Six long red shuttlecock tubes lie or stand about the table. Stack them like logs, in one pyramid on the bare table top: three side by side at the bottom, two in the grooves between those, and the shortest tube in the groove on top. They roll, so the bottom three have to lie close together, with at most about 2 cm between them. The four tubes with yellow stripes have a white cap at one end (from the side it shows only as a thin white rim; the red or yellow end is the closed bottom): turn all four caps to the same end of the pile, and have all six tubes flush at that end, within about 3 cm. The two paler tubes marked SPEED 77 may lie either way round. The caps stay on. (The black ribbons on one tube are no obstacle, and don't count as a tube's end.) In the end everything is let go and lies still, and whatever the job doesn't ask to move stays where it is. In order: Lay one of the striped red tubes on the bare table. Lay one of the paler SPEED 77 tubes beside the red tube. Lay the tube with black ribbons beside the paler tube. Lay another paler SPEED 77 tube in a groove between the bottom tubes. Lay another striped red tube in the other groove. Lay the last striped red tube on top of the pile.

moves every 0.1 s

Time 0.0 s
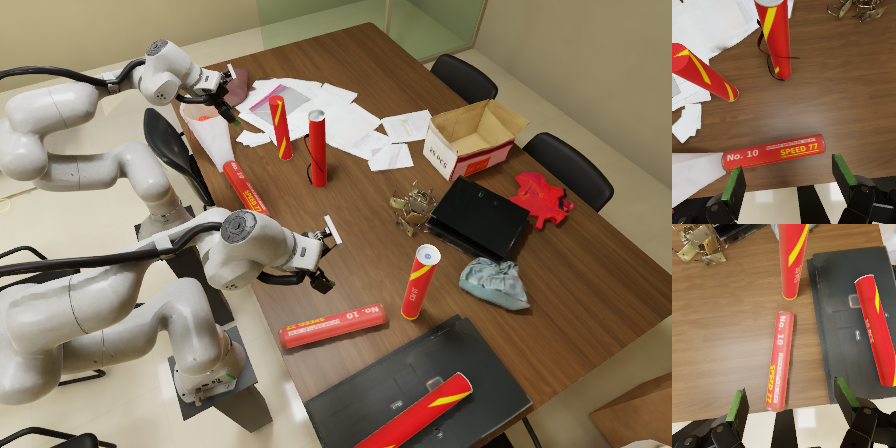C555 R494718363543588520546498412088e357674306 L412720521541588523547501412088e289675435

R504503499499503502500
R508507498498505504500
R521515494495511510500
R529520491494516515500
R540525486493520520500
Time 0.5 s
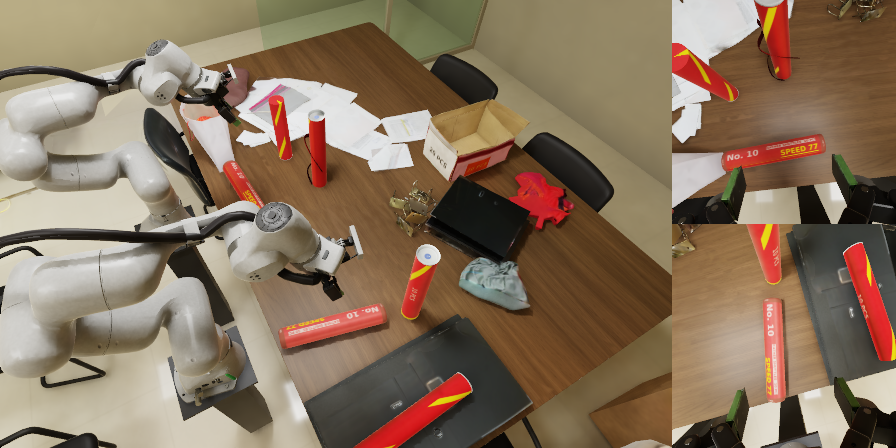C555 R503726359529595507529499404088e371662316 L412720521541588523547501412088e289675435

R543527483494523522500
R544528481496524524500
R544528482498523524500
R544527485502523524500
R544528487503524524500
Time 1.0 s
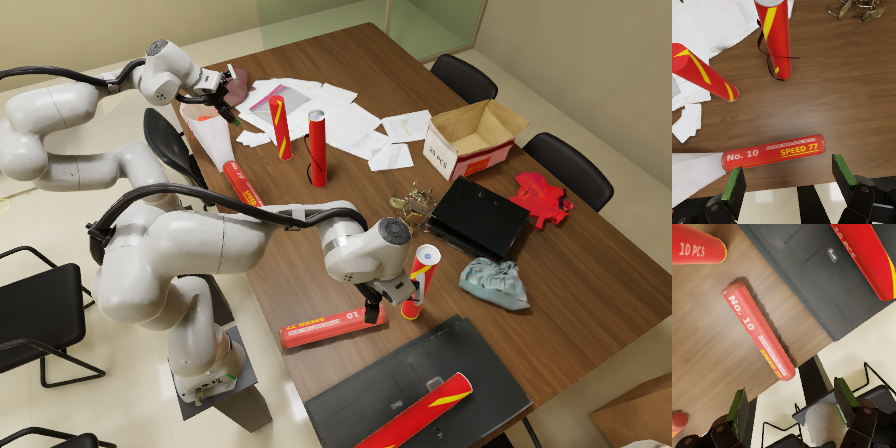C555 R522741350491600499489498401088e412648332 L412720521541588523547501412088e289675435

R545528494506524525500
R546528499508524525500
R546528506511525523500
R545528510512525522500
R543527518514524521500
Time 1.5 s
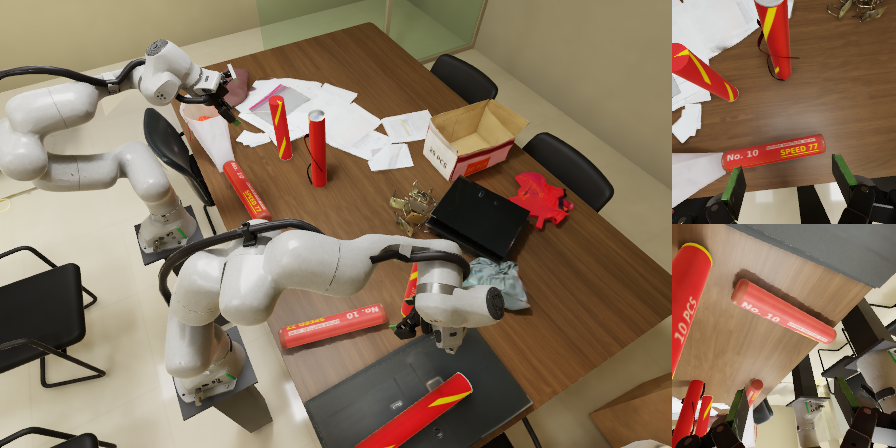C555 R545758350456585528445499416088e460666337 L412720521541588523547501412088e289675435

R543528521516523520500
R543528524518524517500
R543527526519524515500
R541527528519523513500
R540528528520522512500
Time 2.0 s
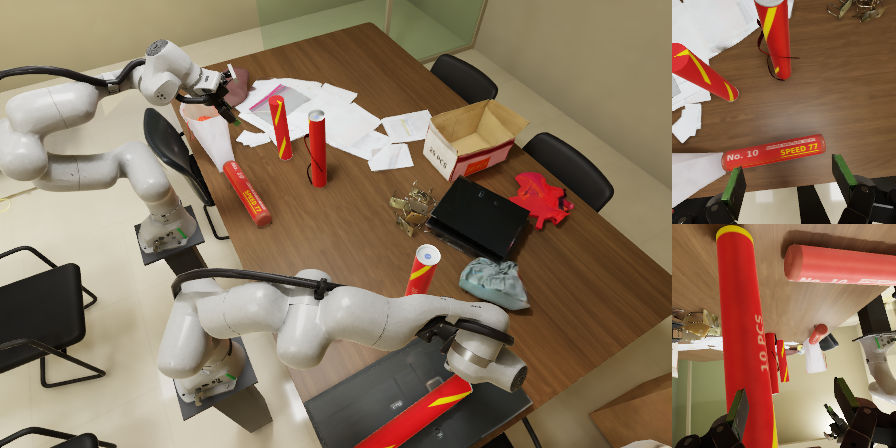C555 R566774362456554572415500448088e485700326 L412720521541588523547501412088e289675435

R532525524517518508500
R525520519514515505500
R511510516506508503500
R502505514502503501500
R499501507
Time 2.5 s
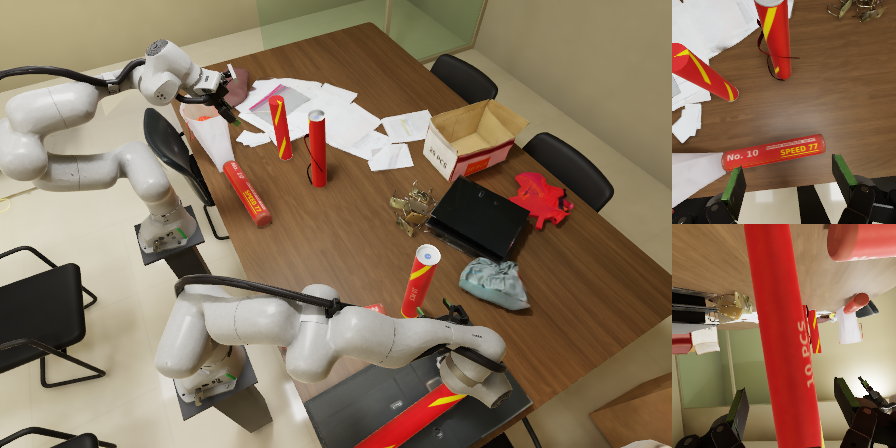C555 R576783372469534589405500467088e489713322 L412720521541588523547501412088e289675435

R500500502
hold
hold
hold
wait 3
R498502507
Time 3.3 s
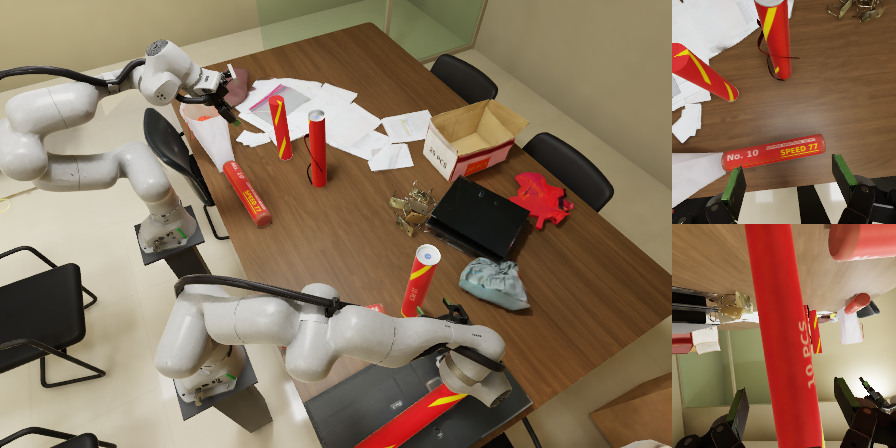C555 R576783373470534589405500468088e488712323 L412720521541588523547501412088e289675435

R495504513
R490510528
R487513536
R487514536
R490512529
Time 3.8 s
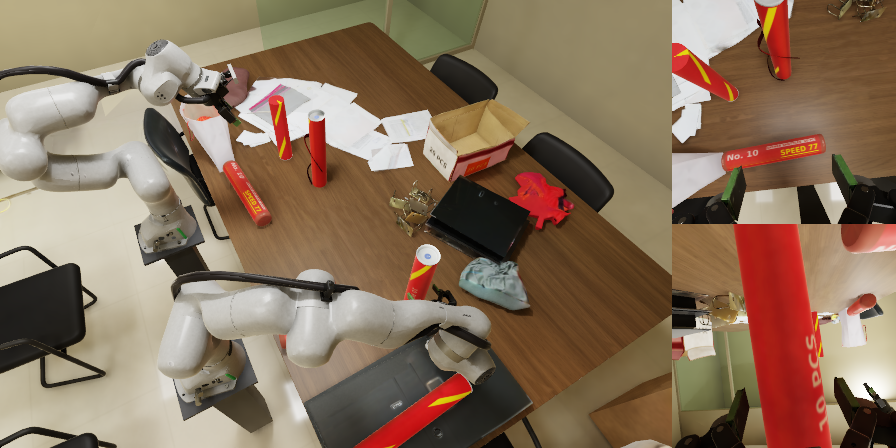C555 R571788387469534589406500467088e488707329 L412720521541588523547501412088e289675435

R495507516
R497504510
R499502505500501500460
R499501503500500500460
R500500501500500500460
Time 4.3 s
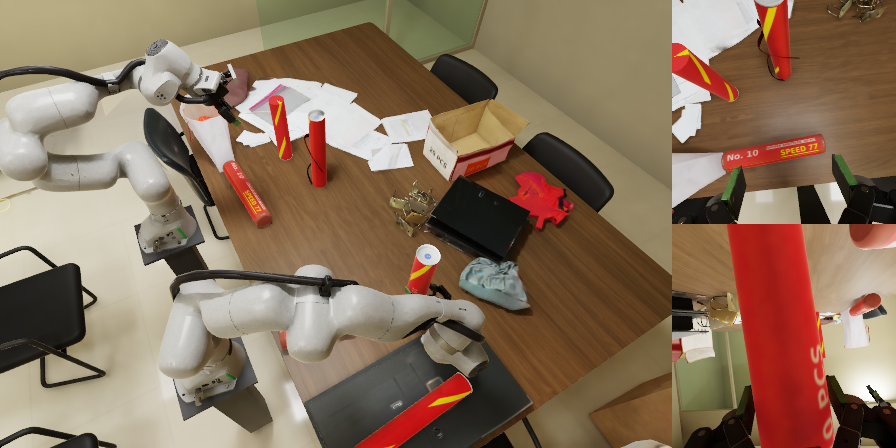C555 R569791392470534589405500468071e487705331 L412720521541588523547501412088e289675435

R501500500500500500460
R501500499500500500460
R500500499500500500460
R500500499500500500460
R500494500500500500460
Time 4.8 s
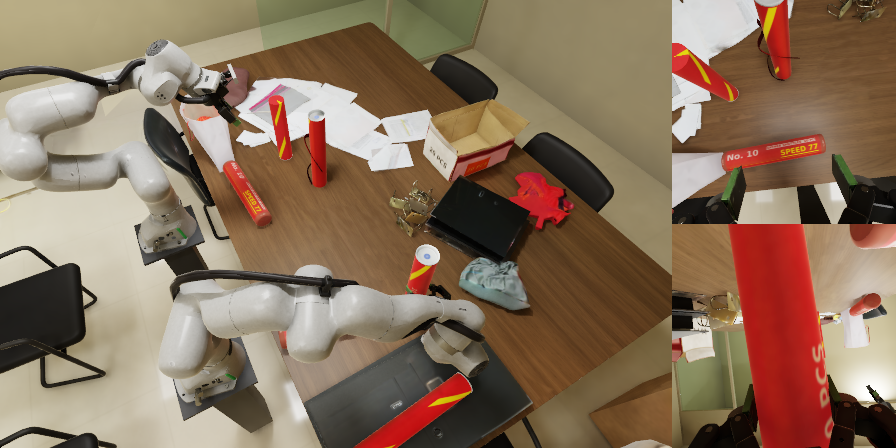C555 R569790392470534589405500468067e487704331 L412720521541588523547501412088e289675435

R500487500
R496474503498500500490
R491466506496499499490
R478473523489497496490
R469484537484497494490
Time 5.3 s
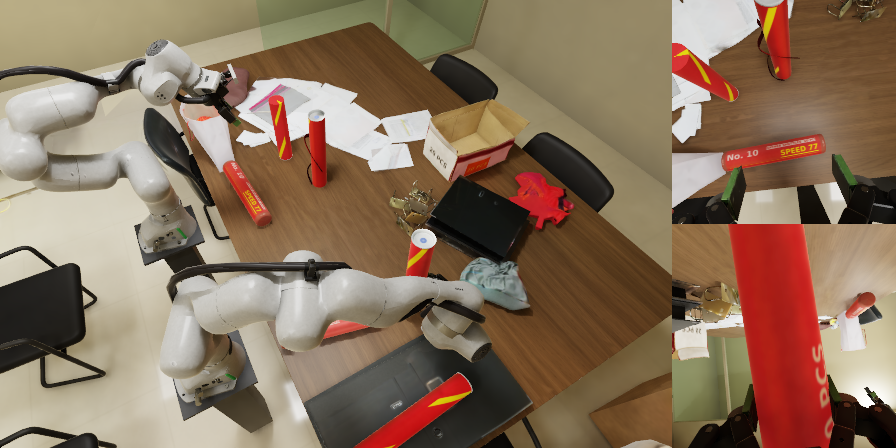C555 R564778397469544584406500465067e481691335 L412720521541588523547501412088e289675435

R463497553481496493490
R465502555482496493490
R468508553482496492490
R469511552482497492490
R465511550481497491490
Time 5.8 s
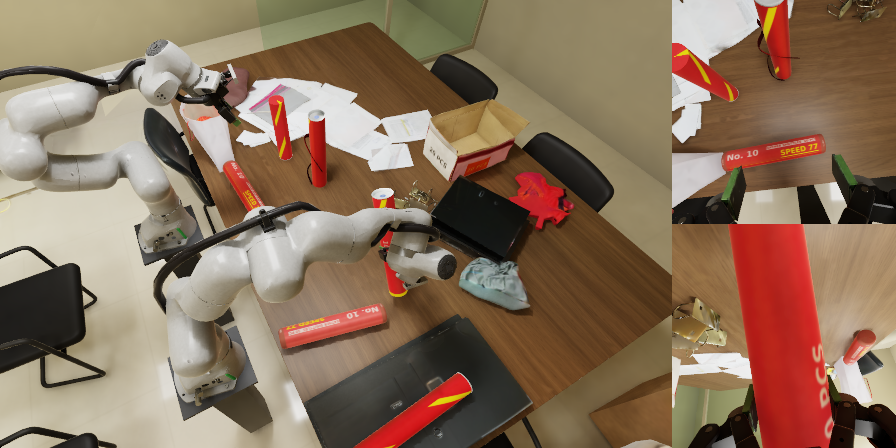C555 R546780427471573562409500458067e465674354 L412720521541588523547501412088e289675435

R463512547481496490490
R457516538480496489490
R453517532479496489490
R447518518479496489490
R444518510480496488490
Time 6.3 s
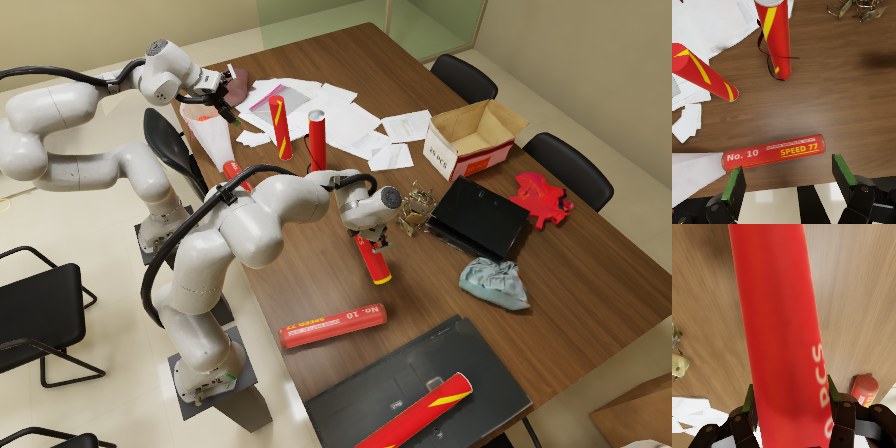C555 R521789445483594529413500450067e449667367 L412720521541588523547501412088e289675435

R443519495481496488490
R442518489482496488490
R442518483483496488490
R443518480484496488490
R443520480485496488490
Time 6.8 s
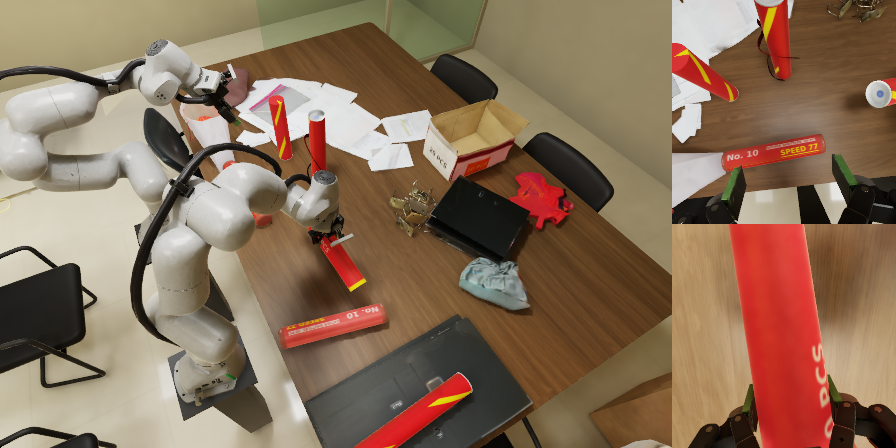C555 R489800439501600497418499443067e432661370 L412720521541588523547501412088e289675435

R445522480485497488490
R448527485486497488490
R450532489486496488490
R466538497490497491490
R481541501493499494490
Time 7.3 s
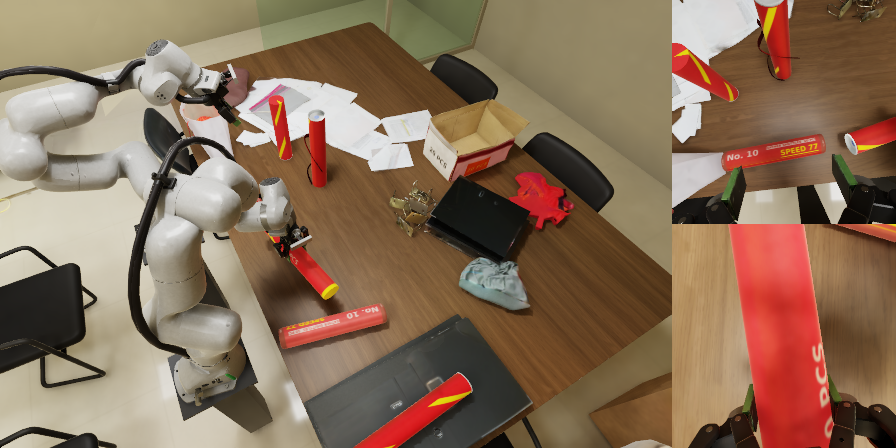C555 R464817433519595475421499438067e422663379 L412720521541588523547501412088e289675435

R499530503498500497490
R503519502
R501505502
hold
hold
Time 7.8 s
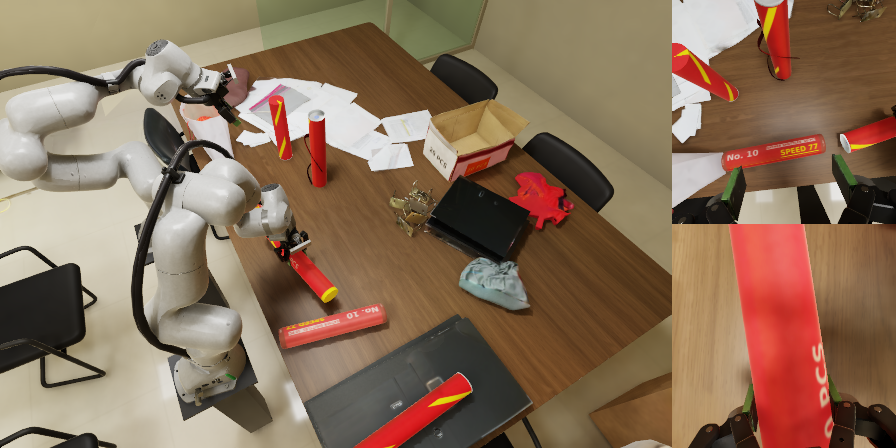C555 R464824434521594474421500438067e422669386 L412720521541588523547501412088e289675435

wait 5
R501505500
R501511500500502500490
R501522500
R500528501500502501490
R500526501
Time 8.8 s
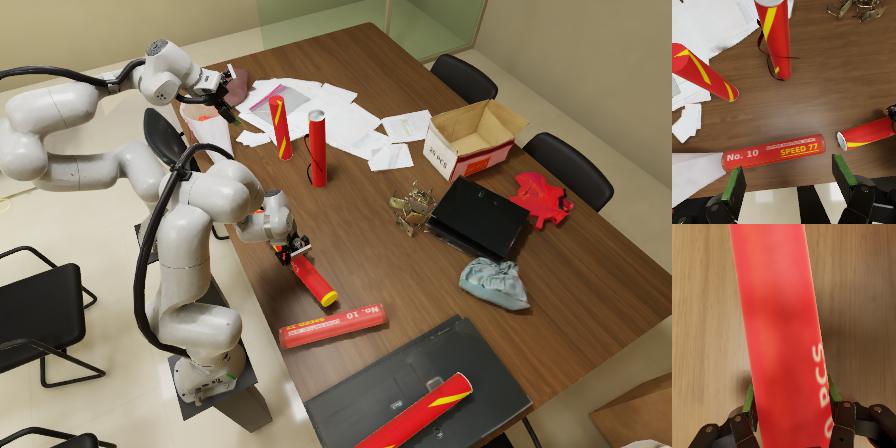C555 R464833433520594473420500440067e423674391 L412720521541588523547501412088e289675435

R500520501
R499511501
R498507501
R499503501500500500514
R499502500500500500508
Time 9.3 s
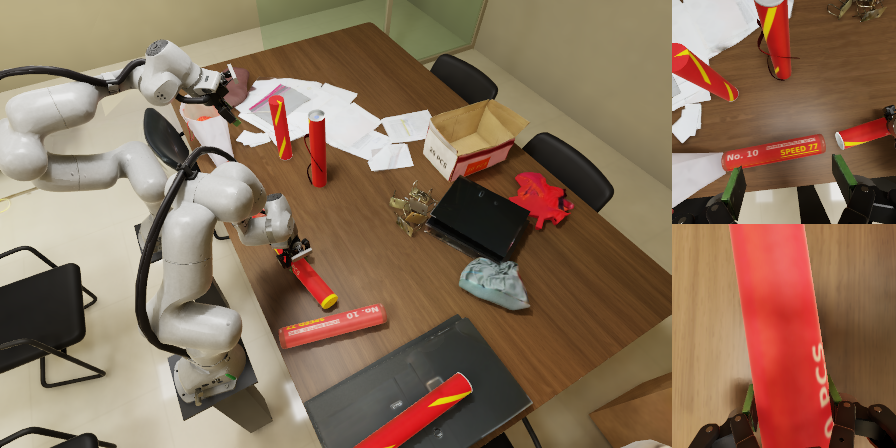C555 R464837434520594473420500440070e424678395 L412720521541588523547501412088e289675435

R499502500500500500508
hold
hold
hold
hold
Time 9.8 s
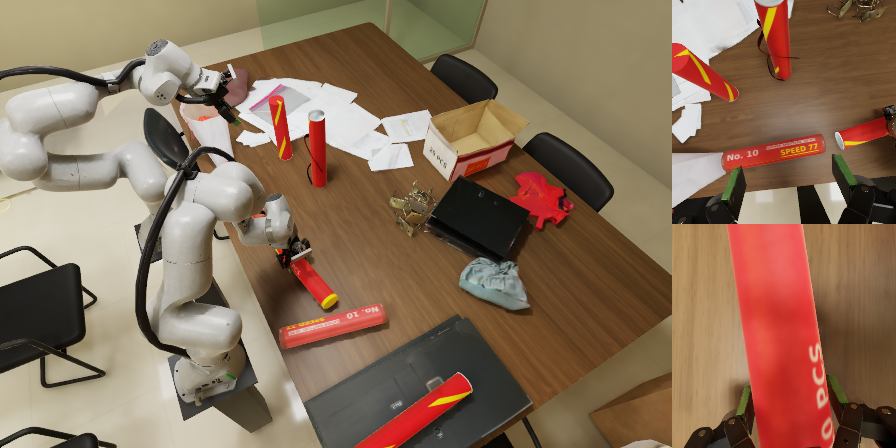C555 R464838434520594473420500440074e424678395 L412720521541588523547501412088e289675435

hold
hold
hold
hold
R500493500
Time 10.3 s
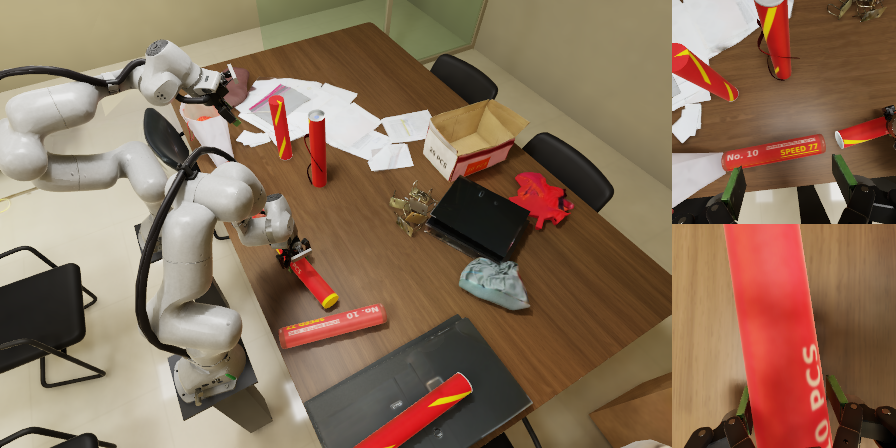C555 R464838434520594473420500440074e424677394 L412720521541588523547501412088e289675435

R500486500
R502469495500498501500
R504457490501496501500
R513454473503488503513
R520458460504480504513
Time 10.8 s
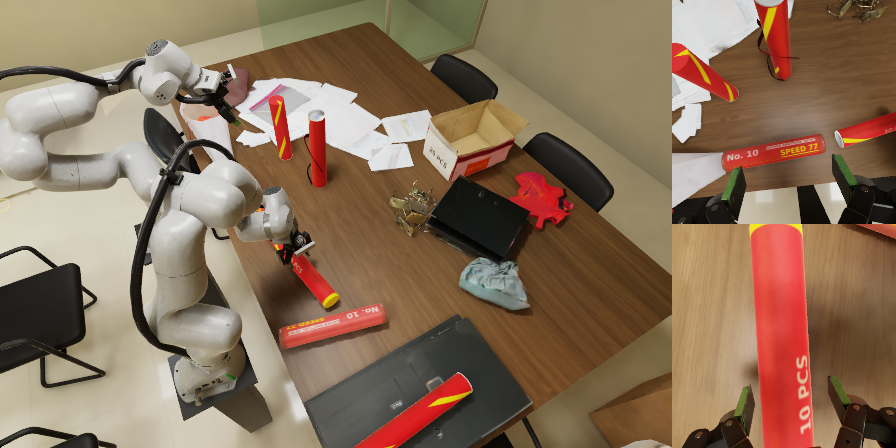C555 R468820428521595478429500430082e424665381 L412720521541588523547501412088e289675435

R527471448505475506510
R529478447505473507500
R529487446505472507500
R529490446504472508500
R528493445503472508500
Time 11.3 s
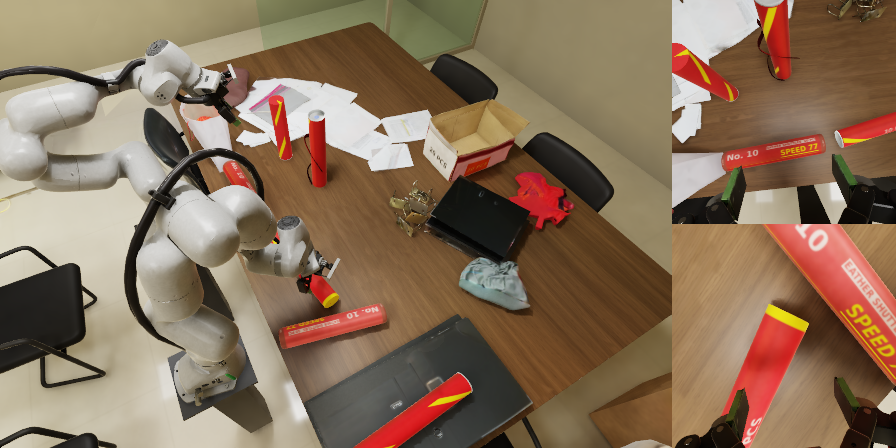C555 R483812401516599494469500405088e430655358 L412720521541588523547501412088e289675435

R530494445502470509500
R532496441502467510500e508496473
R535497433501463511500e510497475
R535502434501464511500e514500480
R533507435501465510500e519503485
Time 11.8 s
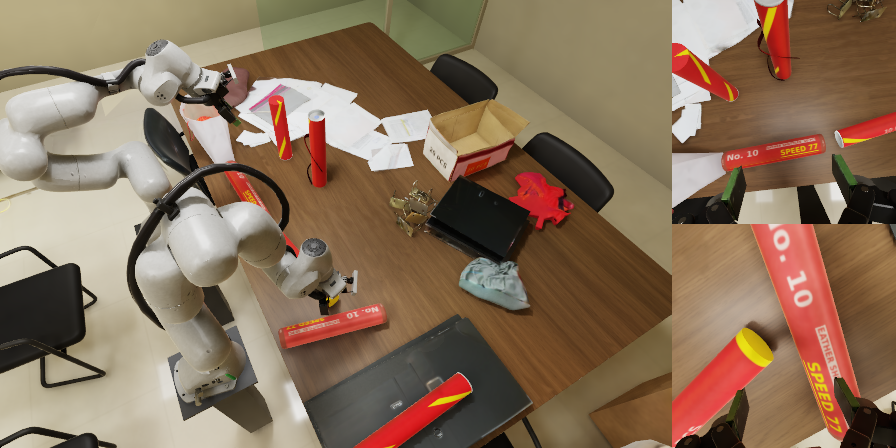C555 R493811382506600498505498400088e434654350 L412720521541588523547501412088e289675435

R524512451501473508500e521506493
R516517466501482506500e523509500
R508514483501491503500e517507503
R502505499
R497497506
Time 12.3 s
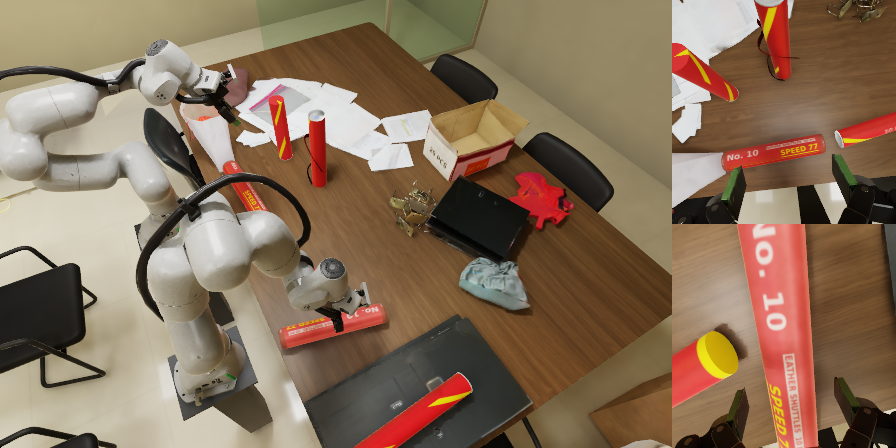C555 R499816372500600500525500403088e441656349 L412720521541588523547501412088e289675435

R497498500
R499499498
hold
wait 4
R499507499
R500515499
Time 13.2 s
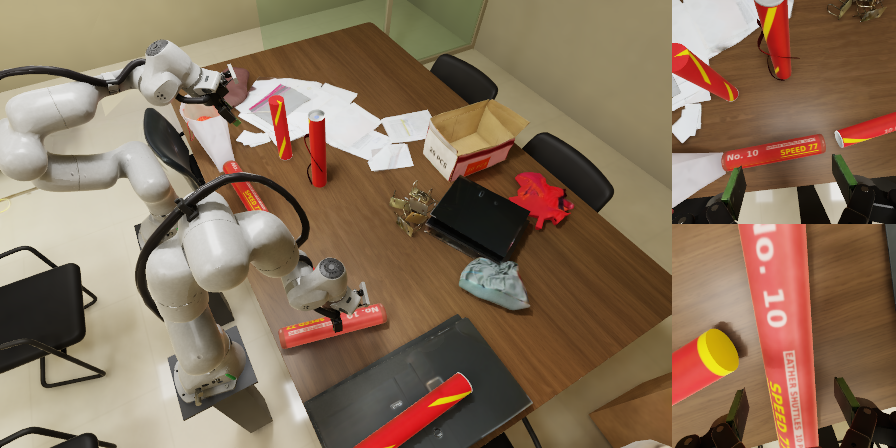C555 R498816371500600500525500403088e442657350 L412720521541588523547501412088e289675435

R501532499
R502543500
R502543501
R503535501
R503521502
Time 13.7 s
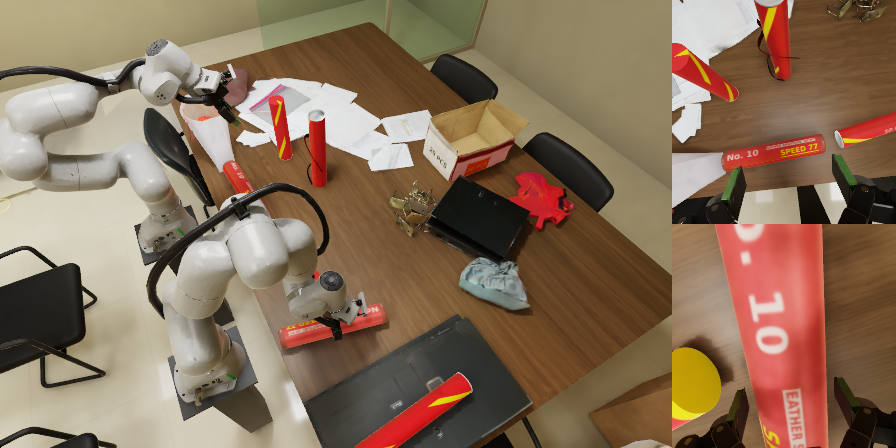C555 R498834371500600500525500403088e458668356 L412720521541588523547501412088e289675435

R502514501
R501507501500500500460
R501504501500500500460
R501502501501500500460
R501501501500500500460
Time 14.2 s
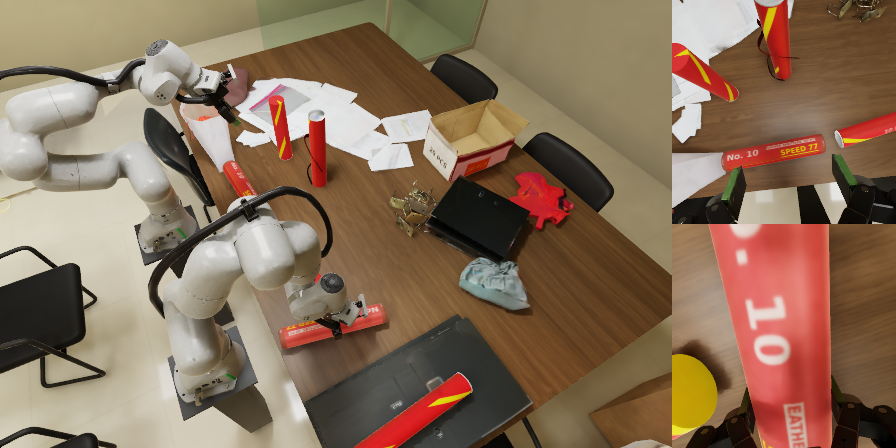C555 R498837371500600500525500403071e460670357 L412720521541588523547501412088e289675435

R500502500500500500460
R500502501500500500460
R500502500500500500460
R500502500
R500502500
R500502500
R500496500
R500489500
R500471502500501500490
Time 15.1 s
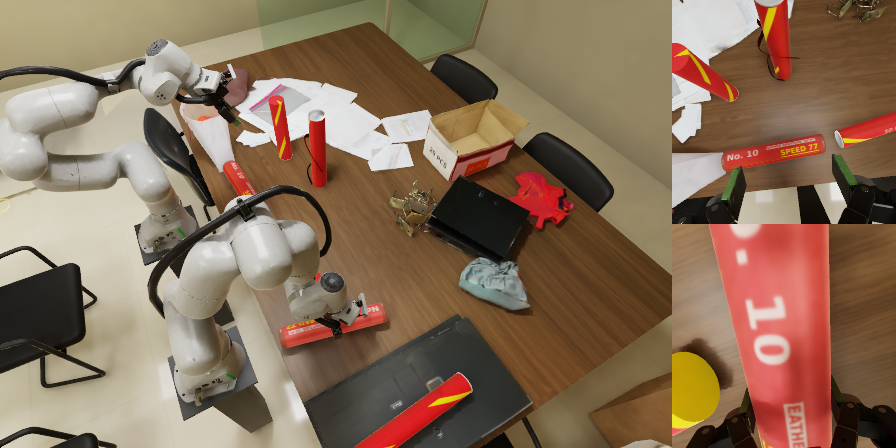C555 R498834371500600500525500403071e457668356 L412720521541588523547501412088e289675435

R500456503
R500450517497506500490
R501453528495511499490
R507468547491515499490
R514478551490519499490
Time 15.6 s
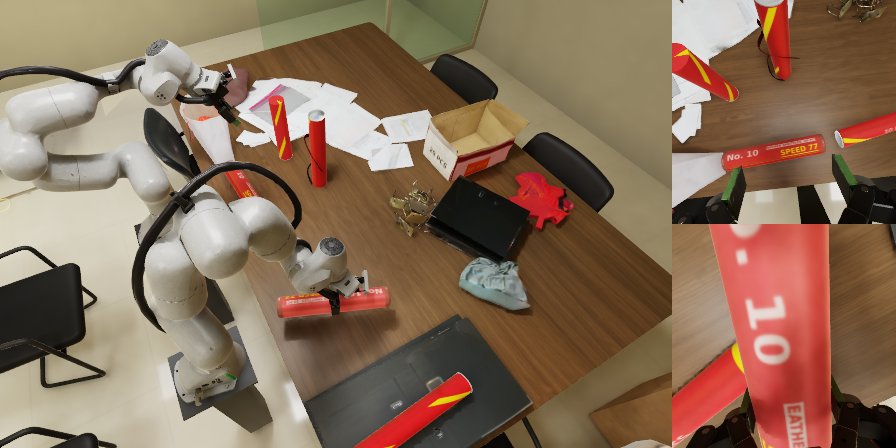C555 R500812386500600493507493400071e438657357 L412720521541588523547501412088e289675435

R520490555488521500490
R518497558489521500490
R511504559489521502490
R505506560489522503490
R493508558489522504490
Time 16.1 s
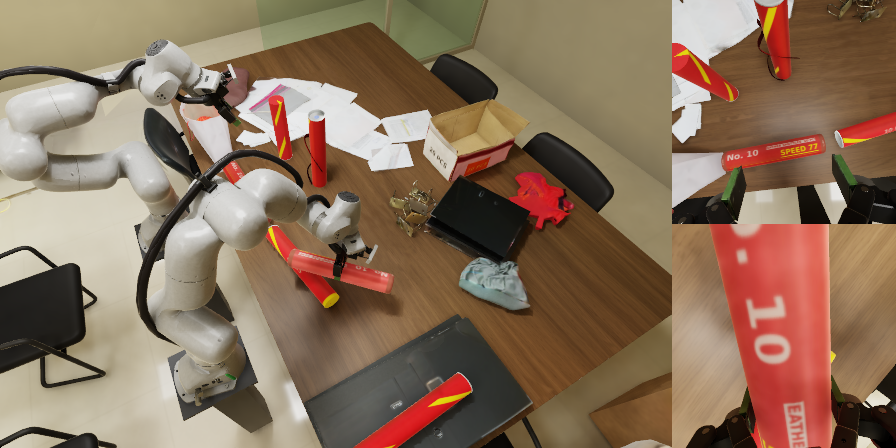C555 R504811416491596475468473409071e441668376 L412720521541588523547501412088e289675435

R484509558489522504490
R472511553490522505490
R468511551491521505490
R466512547492521506490
R465513546493520506490
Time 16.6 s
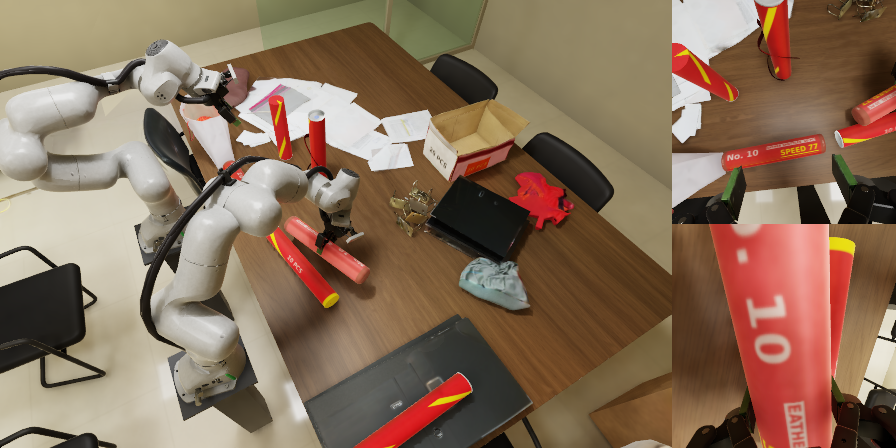C555 R488817442470589467440455434071e443685393 L412720521541588523547501412088e289675435

R473515537494516506490
R479517529495513505490
R489515514498508503490
R494512504500503501490
R498505498
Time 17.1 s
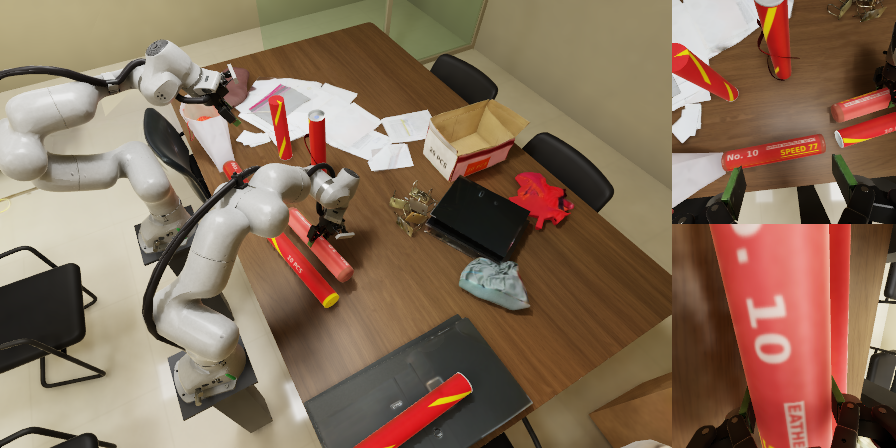C555 R480824452460586468433448447071e445695398 L412720521541588523547501412088e289675435

R498502500
hold
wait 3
R500506500
R499512500
R495520497
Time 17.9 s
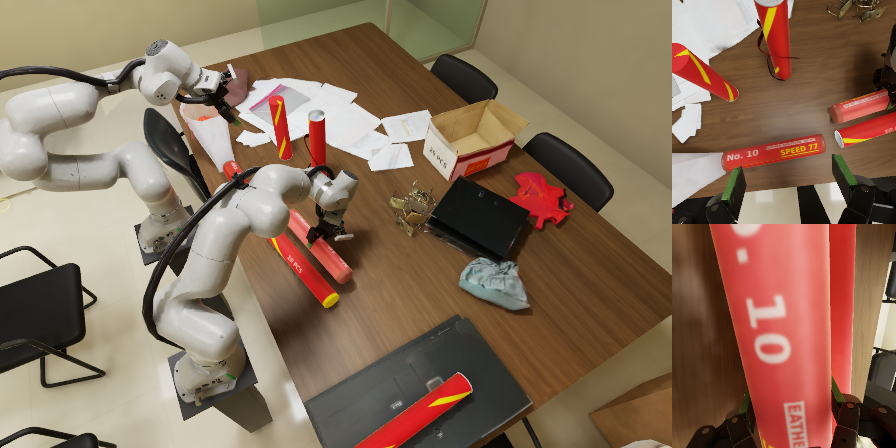C555 R479826451460586468433449447071e445696399 L412720521541588523547501412088e289675435

R492524494
R491521493
R493517495
R495510498
R497506498
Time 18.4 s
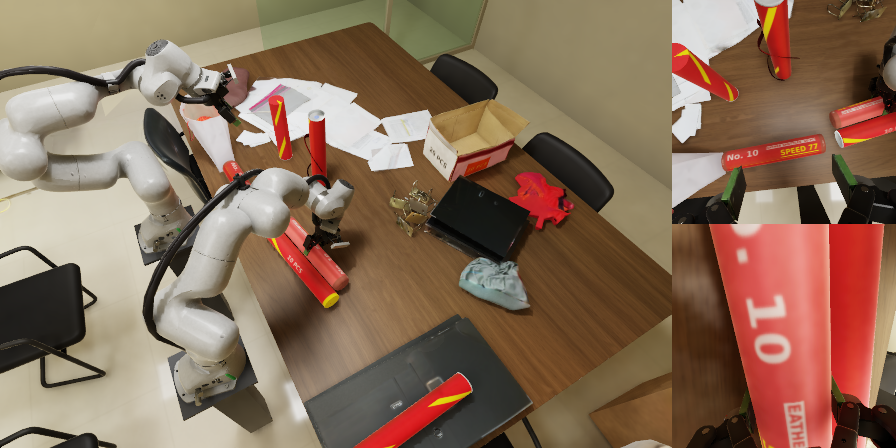C555 R475836449460586468433449447071e445699400 L412720521541588523547501412088e289675435

R499503499500499500514
R500502500500499500508
R500501500500499500508
hold
hold
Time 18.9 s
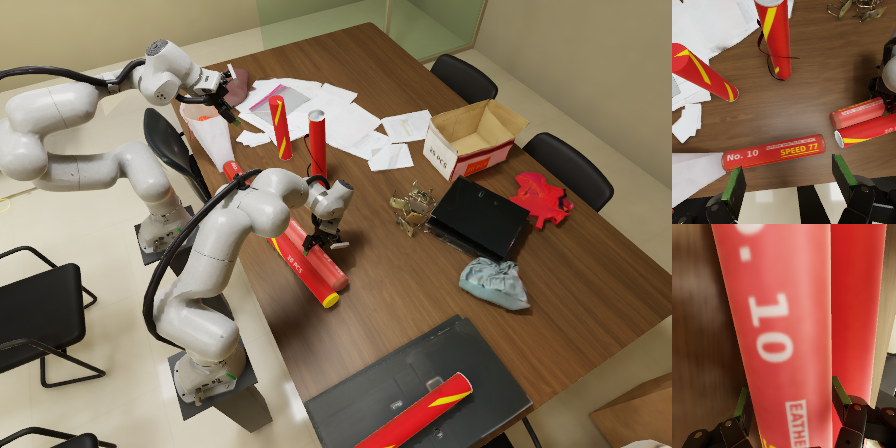C555 R475836449460586468433449446078e445699400 L412720521541588523547501412088e289675435

hold
R503495502
R506489504
R514476501500499500500
R520468496500497499500
R529466476502492498509
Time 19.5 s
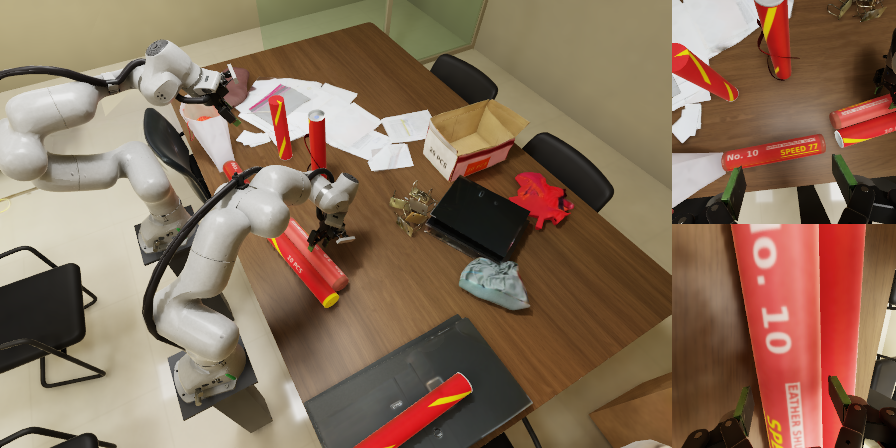C555 R483826448462587467435450443080e445694397 L412720521541588523547501412088e289675435

R532470459503488497509
R533478445504486496507
R532481443505485496500
R529485442505485496500
R529487441505486497500
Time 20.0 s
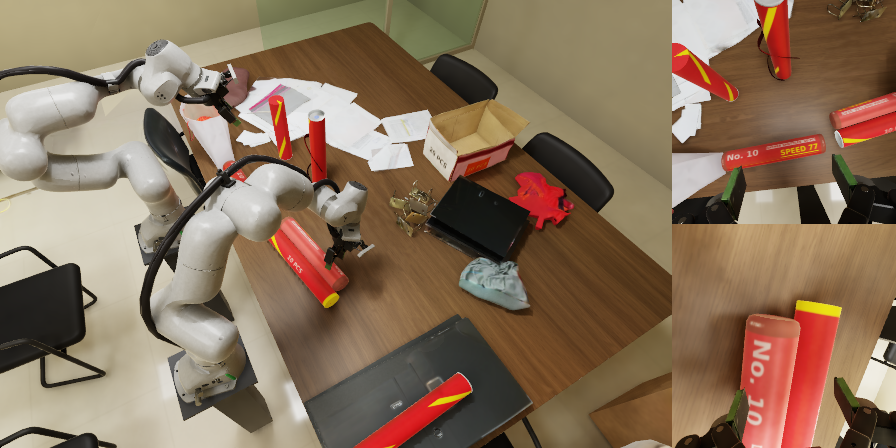C555 R500815420477591466450459424088e445677385 L412720521541588523547501412088e289675435

R529488440505485497500
R529489440505485497500
R527490439505485497500
R526491439506485498500
R527492439506485498500
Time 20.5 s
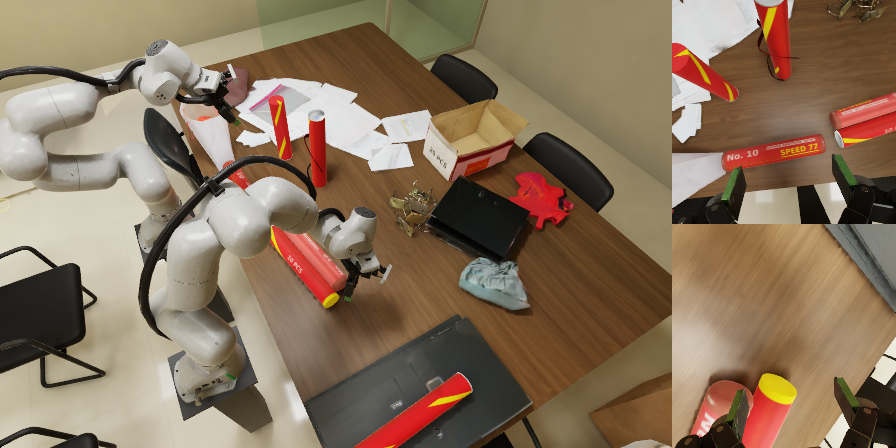C555 R516810388490595470472468409088e445666369 L412720521541588523547501412088e289675435

R527493440506485498500
R526493441506485498500
R526493440506485499500
R526493439506485499500
R527494440506485500500
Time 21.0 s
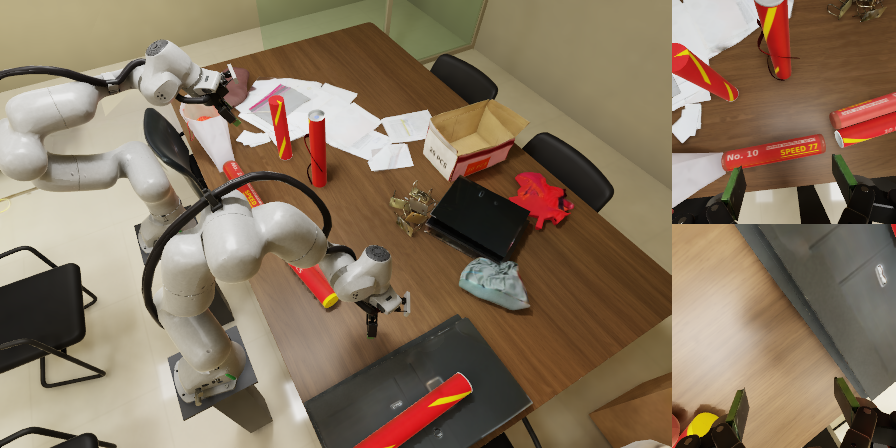C555 R530806356500598478498478402088e448661354 L412720521541588523547501412088e289675435

R526495442506485500500
R526495442507486501500
R527495443507486501500
R528495442507485501500
R529497443506485501500
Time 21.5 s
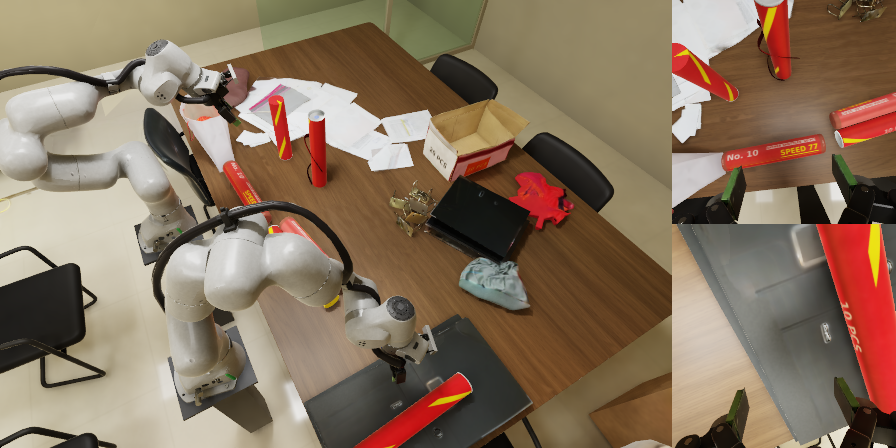C555 R543803327503599488523488403088e453661342 L412720521541588523547501412088e289675435

R528499443506485502500
R528499444506485503500
R529500445506486503500
R524503455505488502500
R520507466505491502500
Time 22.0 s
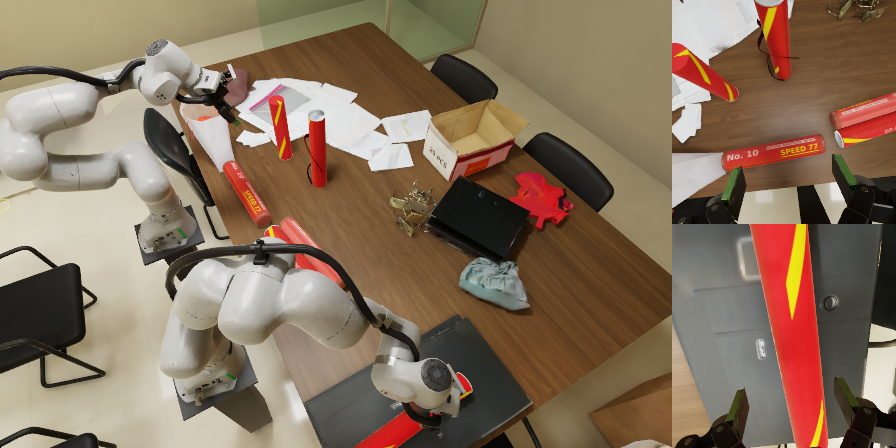C555 R557803295501600498549498413088e464670328 L412720521541588523547501412088e289675435

R510510485503495501500
R505511494
R501507502
R501502502
hold
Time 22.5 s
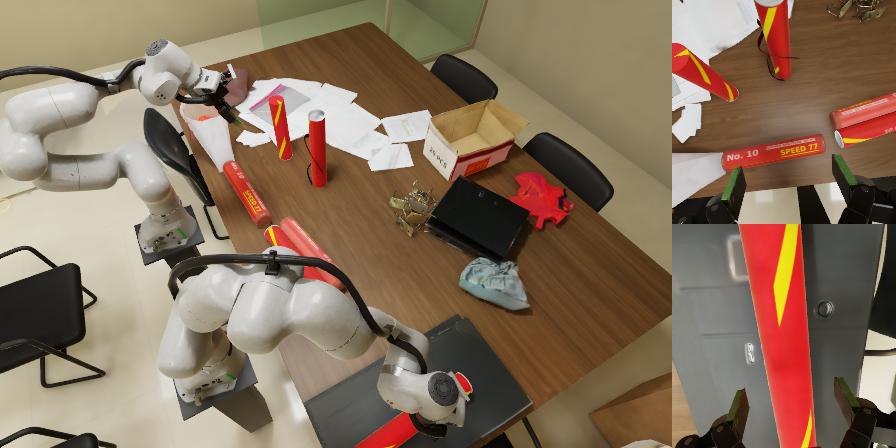C555 R559807292500600500551500414088e468674325 L412720521541588523547501412088e289675435

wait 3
R499507500
R499514500
R500531500
R502542500
R503542500
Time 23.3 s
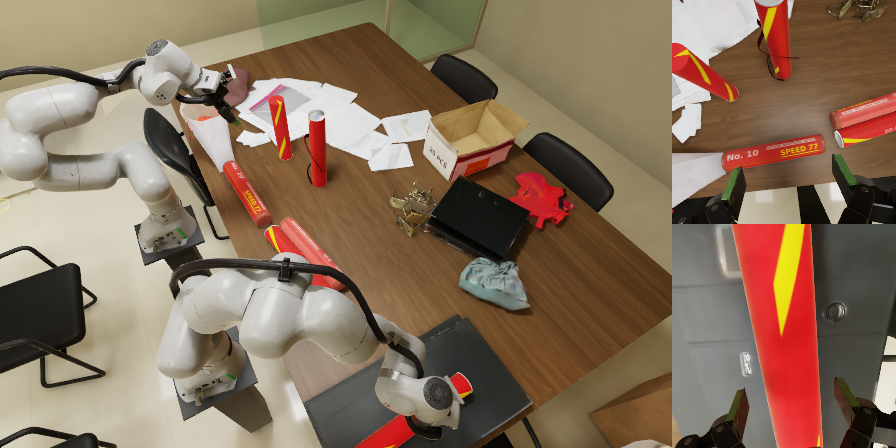C555 R558820292500600500551500414088e473679325 L412720521541588523547501412088e289675435

R503534500
R503519501
R502512500
R502506500500500499460
R501503500500500499460
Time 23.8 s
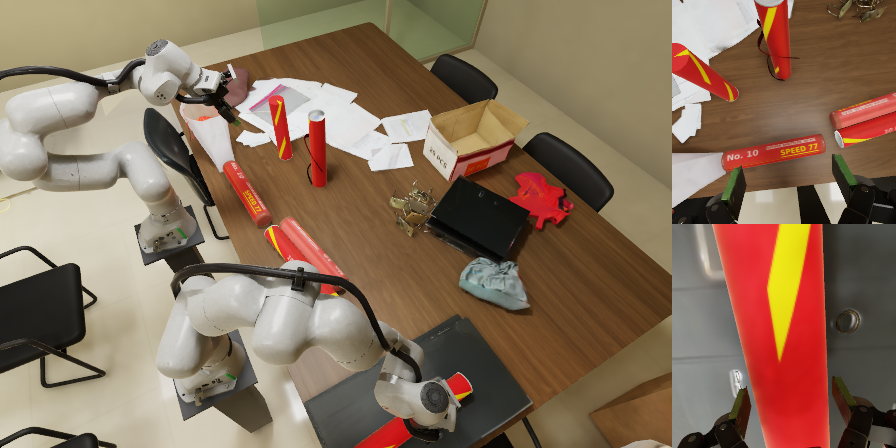C555 R559828292500600500551500414079e477685323 L412720521541588523547501412088e289675435

R501502500500499500460
R500501501501499500460
R500501500501500500460
R500502500500500500460
R500502500500500500460
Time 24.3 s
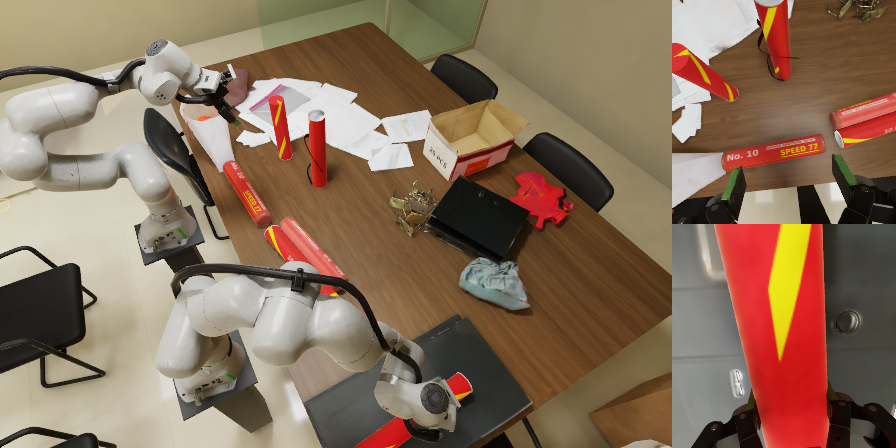C555 R559828292500600501551501414061e476684323 L412720521541588523547501412088e289675435

R500502500500500500460
R500502500
R500502500
R500496500
R500489500
R499472503
R497457506500499501490
R490453523501493502490
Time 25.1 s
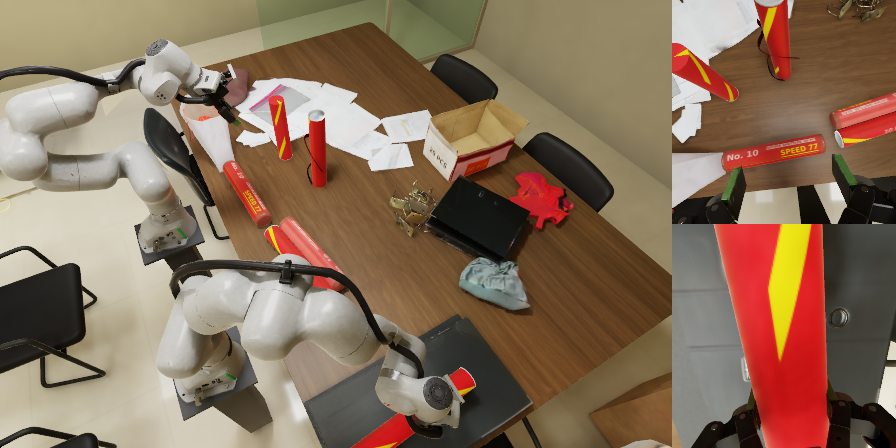C555 R559816294500600501553501416061e472678325 L412720521541588523547501412088e289675435

R485459538502489502490
R480473553503486503490
R478480557504484503490
R477488559504484504490
R478491559503484504490
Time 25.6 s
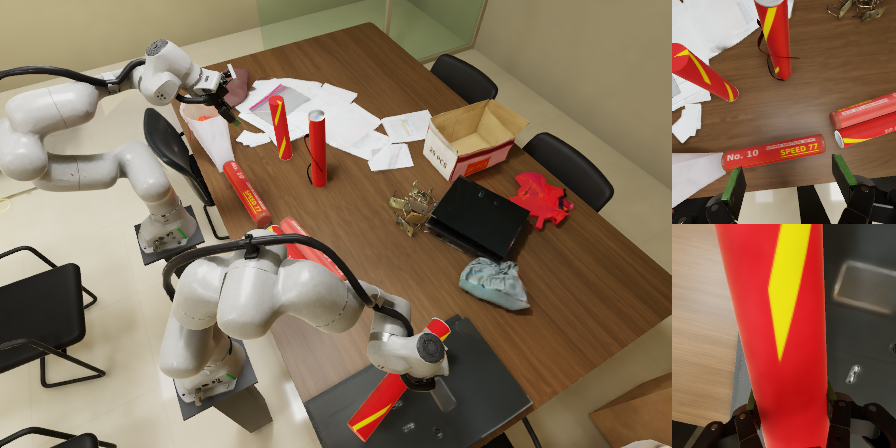C555 R550805320494600507572509431061e461667331 L412720521541588523547501412088e289675435

R478495560503483505490
R478498560503483505490
R478500558503483505490
R478500558502483504490
R479502559502484505490
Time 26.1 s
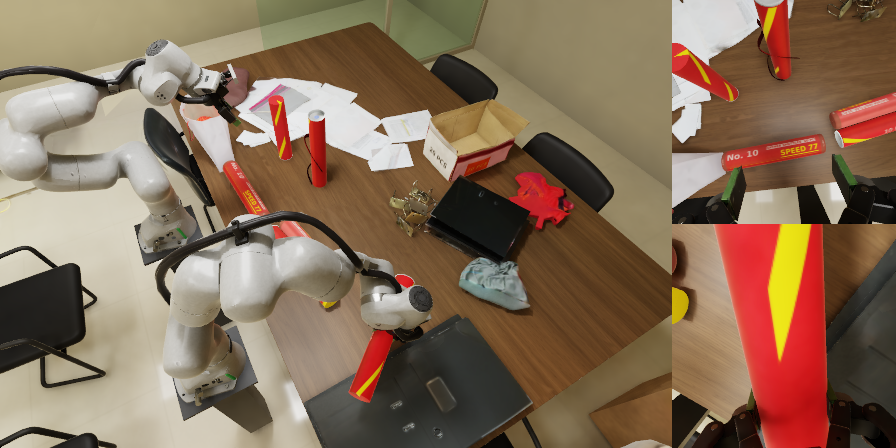C555 R538805356482598509590520461061e459665339 L412720521541588523547501412088e289675435

R478503559501484505490
R480505558501483505490
R481506559501483505490
R481506559501483506490
R482506557500483506490
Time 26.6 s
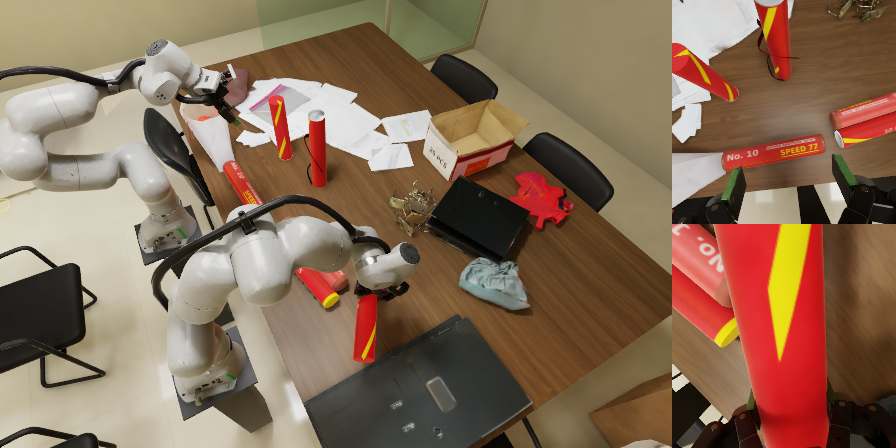C555 R526808388471596503595530492061e461669349 L412720521541588523547501412088e289675435

R481507558499484505490
R481507559499484505490
R481507559499483506490
R482507558498483506490
R483508557498484505490
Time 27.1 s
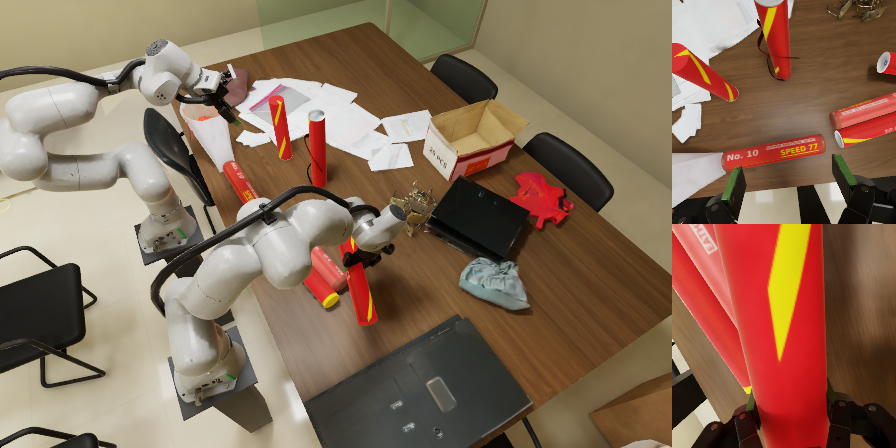C555 R515813419462592492590539521061e467680363 L412720521541588523547501412088e289675435

R481508558498484505490
R481508558497483505490
R482509558497483505490
R482510557496483505490
R482510555496484505490
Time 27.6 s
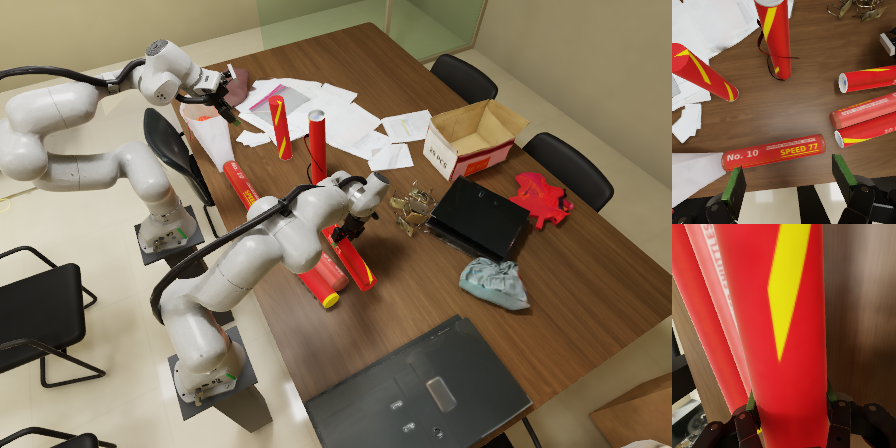C555 R503819450459588476575548546061e468700381 L412720521541588523547501412088e289675435

R486510544497487503490
R488510535498490502490
R494508514498495501490
R497507503
R501503497
